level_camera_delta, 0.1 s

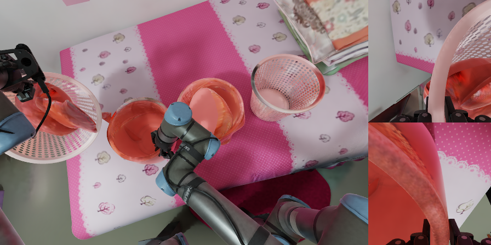R -202 736 123, -40 89 -22, 60 8 -79, 25. L -523 391 293, -41 79 46, 26 58 -77, 17. Camera 988, -12 94 32, 99 12 0

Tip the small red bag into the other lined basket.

R500500500500500500501 L520488506508507506484
